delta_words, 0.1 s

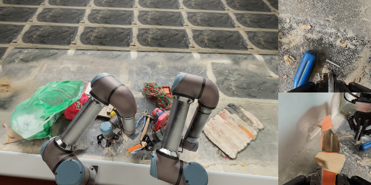R 42 1217 335, -71 64 -28, -36 0 93, 27. L -203 1284 397, 0 100 0, -30 0 -95, 10. Camera 1308, 1 82 57, 100 -2 0

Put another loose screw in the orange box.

R right 0 close 27 L down 4 open 1
